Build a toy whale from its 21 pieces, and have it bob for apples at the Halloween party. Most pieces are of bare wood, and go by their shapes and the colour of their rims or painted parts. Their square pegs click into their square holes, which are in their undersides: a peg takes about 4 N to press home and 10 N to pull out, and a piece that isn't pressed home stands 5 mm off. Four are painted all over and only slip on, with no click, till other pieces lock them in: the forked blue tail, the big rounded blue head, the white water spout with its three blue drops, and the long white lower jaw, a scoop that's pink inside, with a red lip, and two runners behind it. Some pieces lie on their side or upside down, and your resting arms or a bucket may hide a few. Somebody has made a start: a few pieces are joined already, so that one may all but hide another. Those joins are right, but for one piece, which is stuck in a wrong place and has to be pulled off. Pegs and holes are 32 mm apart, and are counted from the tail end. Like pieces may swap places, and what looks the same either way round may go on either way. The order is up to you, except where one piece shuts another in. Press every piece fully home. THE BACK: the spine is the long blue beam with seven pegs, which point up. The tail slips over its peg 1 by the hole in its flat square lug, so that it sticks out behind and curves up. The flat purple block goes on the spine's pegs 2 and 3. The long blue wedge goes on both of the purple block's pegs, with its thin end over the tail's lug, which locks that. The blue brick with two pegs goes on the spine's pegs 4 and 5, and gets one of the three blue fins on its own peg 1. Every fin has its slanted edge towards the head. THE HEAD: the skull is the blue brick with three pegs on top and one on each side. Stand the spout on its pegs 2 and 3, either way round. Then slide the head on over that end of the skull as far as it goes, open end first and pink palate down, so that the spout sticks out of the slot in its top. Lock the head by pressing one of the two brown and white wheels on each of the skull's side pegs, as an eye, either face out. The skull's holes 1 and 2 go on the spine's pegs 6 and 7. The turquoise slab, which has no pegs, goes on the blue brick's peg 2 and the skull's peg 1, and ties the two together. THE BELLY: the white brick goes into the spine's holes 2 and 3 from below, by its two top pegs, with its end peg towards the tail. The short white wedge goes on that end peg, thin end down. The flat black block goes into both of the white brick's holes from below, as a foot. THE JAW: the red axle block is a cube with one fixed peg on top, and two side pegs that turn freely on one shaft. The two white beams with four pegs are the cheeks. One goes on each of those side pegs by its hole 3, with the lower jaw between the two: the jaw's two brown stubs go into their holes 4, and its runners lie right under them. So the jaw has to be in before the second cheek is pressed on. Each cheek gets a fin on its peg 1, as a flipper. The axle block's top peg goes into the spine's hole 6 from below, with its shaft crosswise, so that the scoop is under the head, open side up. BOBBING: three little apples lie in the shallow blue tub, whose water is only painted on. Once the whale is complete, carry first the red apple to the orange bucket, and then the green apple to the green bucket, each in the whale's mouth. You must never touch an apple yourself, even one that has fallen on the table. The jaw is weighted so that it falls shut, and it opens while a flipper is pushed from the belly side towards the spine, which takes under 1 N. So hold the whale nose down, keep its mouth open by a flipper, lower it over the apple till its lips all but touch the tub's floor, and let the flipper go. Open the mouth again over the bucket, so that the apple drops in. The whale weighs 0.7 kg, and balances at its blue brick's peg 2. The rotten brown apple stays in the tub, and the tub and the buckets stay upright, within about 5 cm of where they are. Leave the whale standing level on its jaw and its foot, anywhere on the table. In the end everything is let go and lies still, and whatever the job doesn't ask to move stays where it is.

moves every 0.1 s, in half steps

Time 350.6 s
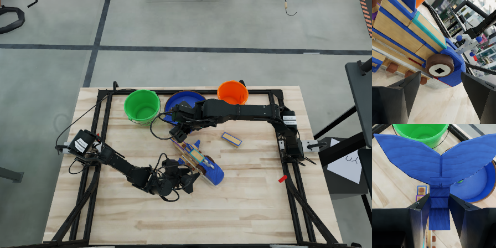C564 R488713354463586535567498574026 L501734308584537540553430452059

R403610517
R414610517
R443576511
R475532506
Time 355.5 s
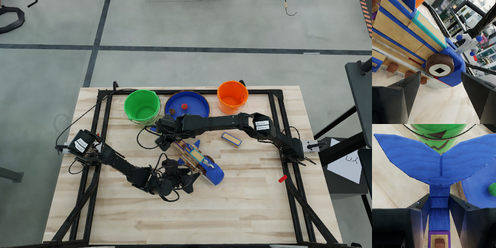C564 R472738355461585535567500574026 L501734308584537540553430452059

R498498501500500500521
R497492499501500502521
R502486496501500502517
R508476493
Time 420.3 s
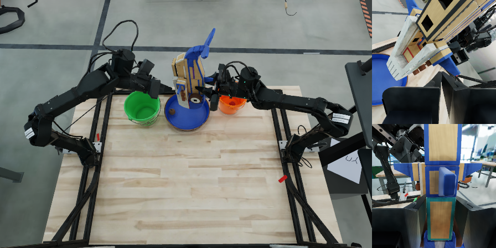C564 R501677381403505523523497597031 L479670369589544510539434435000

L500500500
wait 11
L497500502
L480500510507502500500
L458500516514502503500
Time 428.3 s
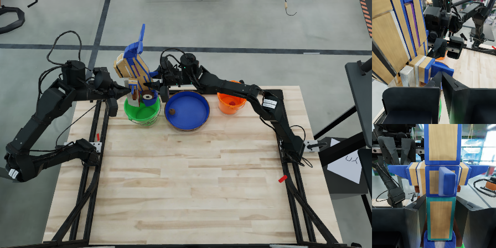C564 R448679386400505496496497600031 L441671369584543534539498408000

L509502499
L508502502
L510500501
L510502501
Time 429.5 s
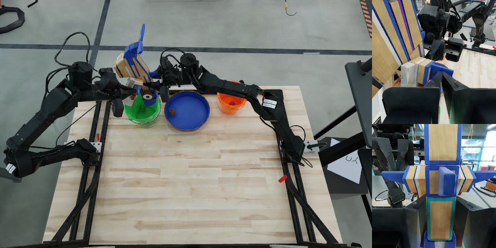C564 R448680386400505496496497600031 L445672369584543534539499408000

hold
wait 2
L488498500
L477498500
L471498499
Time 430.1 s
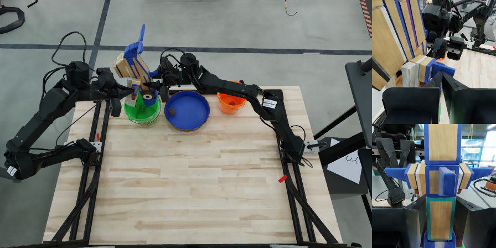C564 R448680386400505496496497600031 L442672370583543535539498408000

L470496497
L470496497
L478496499
L478500499
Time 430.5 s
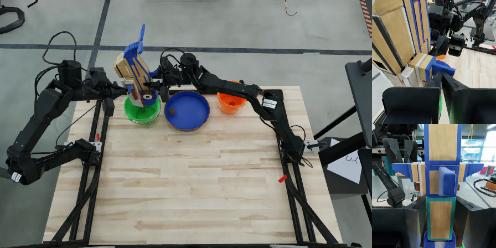C564 R448680386400505496496497600031 L437671369584542535539497408000

L476502498
L473504498501500502500
L476504498
L478502499
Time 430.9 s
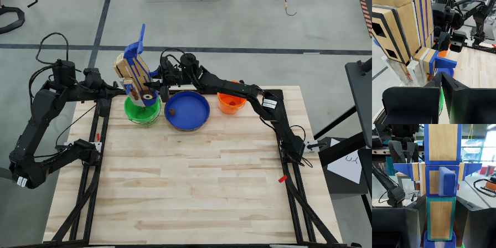C564 R448679386400505496496497600031 L432672369583543535540497408000

L483500499
L488496496
L490490492
L492488491
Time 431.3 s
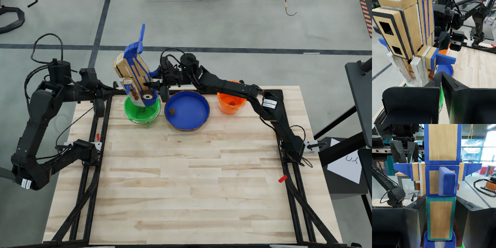C564 R448679386400505496496497600031 L430671368584542535540497408000

L491490493
L494490494
L494492494
L494492494
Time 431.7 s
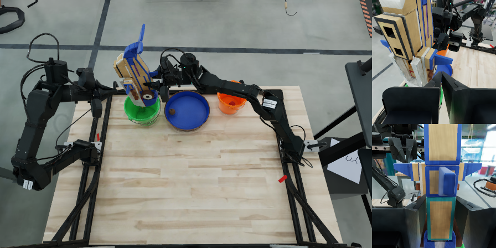C564 R448679386400505496496497600031 L428669367584542535540497408000

L494494494
L494494494499502503500
L496492493
L497492495
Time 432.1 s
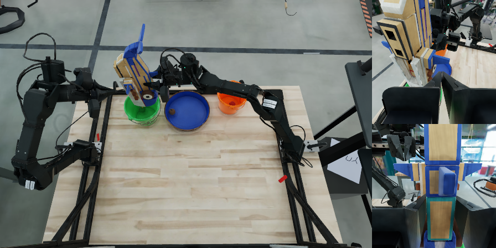C564 R448679386400505496496497600031 L427667366584543534539498408000

L495494496
L495494496
L495492496
L495492496
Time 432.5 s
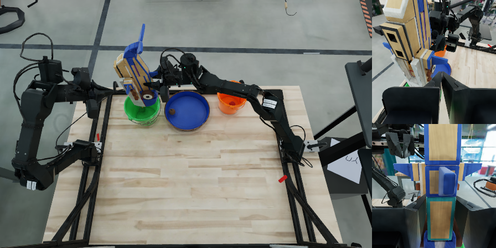C564 R448679386400505496496497600031 L426666365584543534539498408000

L494494494
L498496497
hold
hold
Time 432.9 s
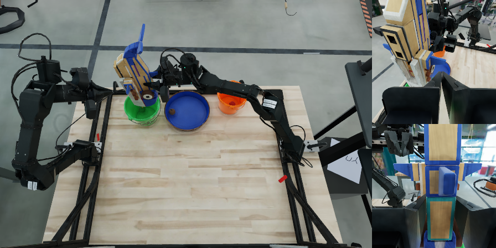C564 R448679386400505496496497600031 L426665364584542534538498408000

hold
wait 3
R518478491
R537456487
R546440484
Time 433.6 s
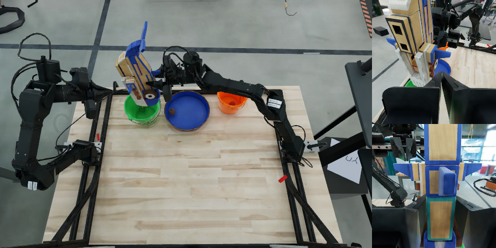C564 R452674384400505496496497600031 L426665364584542534538499408000

R546438484
R545444485
R544446483
R546446484
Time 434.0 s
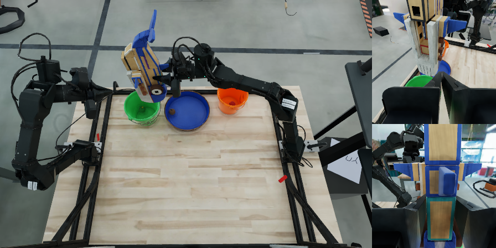C564 R461662381400505496496497600031 L426665364584542534539499408000

R546444484
R545444482
R545442485
R527468491
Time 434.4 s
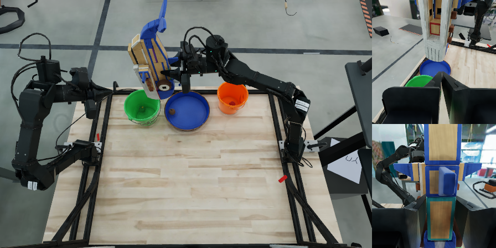C564 R470651378400505496496497600031 L426665364584542534539499408000

R510490497
hold
R498506501
hold
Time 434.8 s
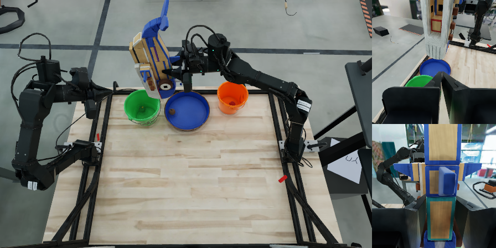C564 R470650378400505496496497600031 L426665364584542534539499408000

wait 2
R498508497497500495490
R493528488494500487490
R490560476491502477490
R492592463488502468490
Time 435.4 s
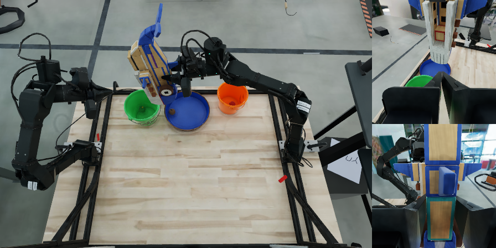C564 R469659375401515496497502600031 L426665364584542534539499408000

R499620447483502456490
R509642434482502448490
R526654423484500439490
R547664416489500435490
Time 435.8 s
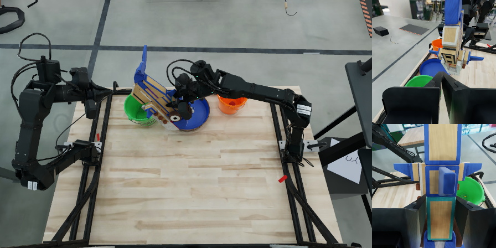C564 R474688361414551494500513599031 L426665364584542534539499408000

R571662413493498430490
R592656412498496427490
R611640417502496426490
R627624424506492429490
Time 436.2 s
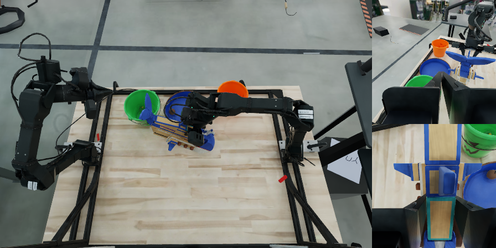C564 R494718343449586492504512599031 L426665364584542534539499408000

R632602437509490434490
R629582450512490439490
R617562462514490445490
R601542474513490455490
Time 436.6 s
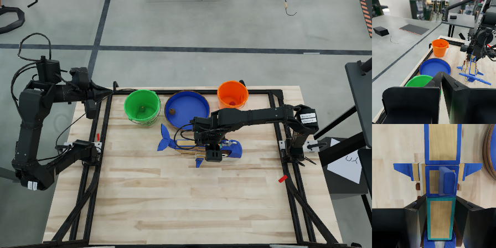C564 R519732334486599497499503600031 L426665364584542534539499408000

R578528486508492467490
R549514492506494480490
R522506498503498489490
R507504500
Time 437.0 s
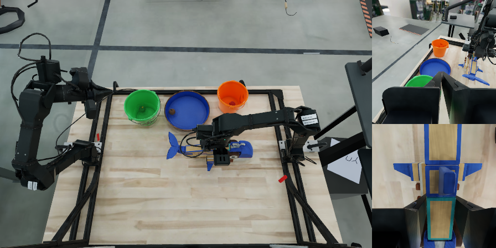C564 R527734332497600500496500600031 L426665364584542534539499408000

R504504502
R504502500
R504502500
R504502500
hold
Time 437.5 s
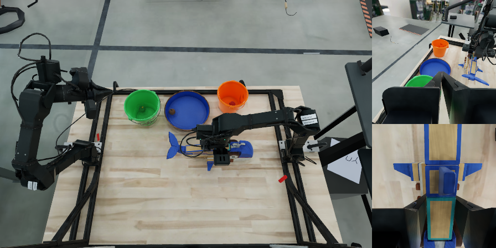C564 R528734332498600500496500600031 L426665364584542534539499408000

hold
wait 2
R499510498
R499520498499500503490
R500522500
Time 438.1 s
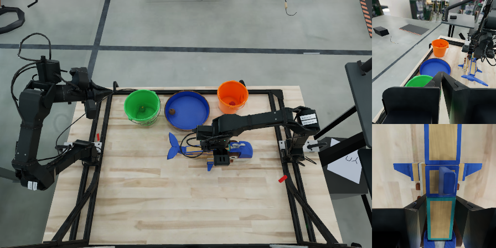C564 R528736332498600500496500600031 L426665364584542534539499408000

R500518500
R502510499
R500508500
R500506500500500500519
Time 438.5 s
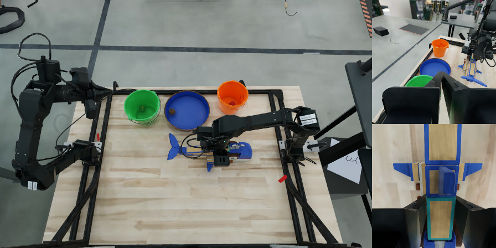C564 R528738332497600500496500600033 L426665364584542534539499408000

R503506498501500497519
R504496500501500497515
R504484500
R503478501
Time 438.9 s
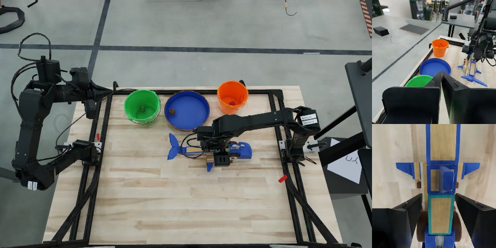C564 R528736332497600500496500600049 L426665364584542534539499408000

R503474501
R503474501
R503476501
R503458501
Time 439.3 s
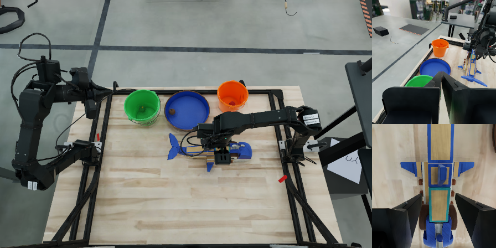C564 R528730332497600500496500600049 L426665364584542534539499408000

R503438501
R502426499
R504428500
R502458499
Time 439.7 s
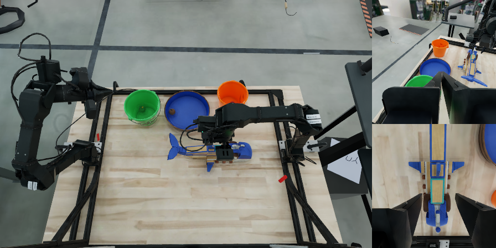C564 R528716332497600500496500600049 L426665364584542534539499408000

R503490501
R500506500
R500504500
hold
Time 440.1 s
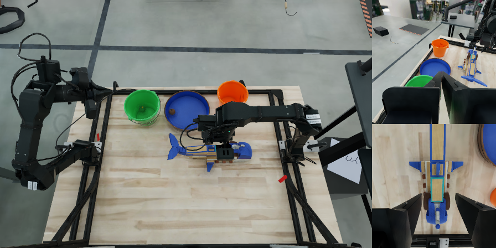C564 R528716332498600500496500600049 L426665364584542534539499408000

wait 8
L500502500500500500540
L500500500500500500540
L498502501500498500540
L500500500500500500540
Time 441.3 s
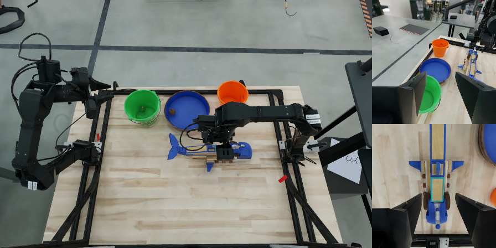C564 R528716332498600500496500600049 L426665364584543535539498408049

L500500500500500500538
L500500500500500500524
L499498498500500500508
L500500500
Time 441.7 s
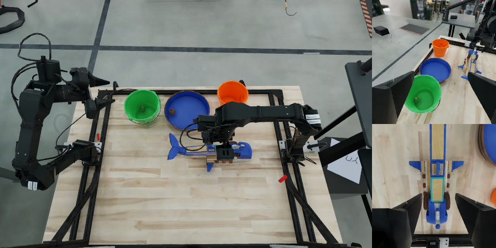C564 R528716332498600500496500600049 L426665364584543535539498408079

hold
hold
hold
hold
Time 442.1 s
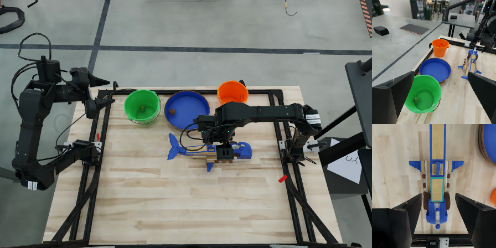C564 R528716332498600500496500600049 L426665364584543535539498408079

hold
hold
hold
hold
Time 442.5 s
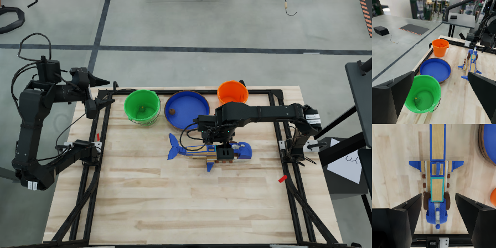C564 R528716332498600500496500600049 L426665364584543535539498408079

hold
hold
hold
hold
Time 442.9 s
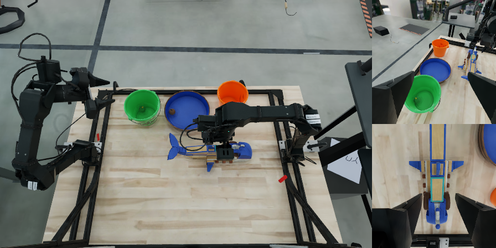C564 R528716332498600500496500600049 L426665364584543535539498408079

hold
hold
hold
hold
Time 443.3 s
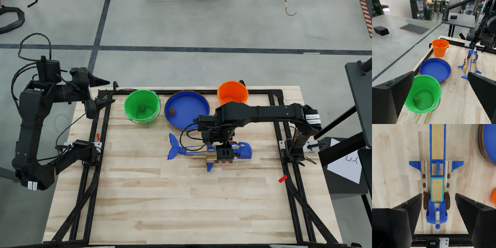C564 R528716332498600500496500600049 L426665364584543535539498408079

done
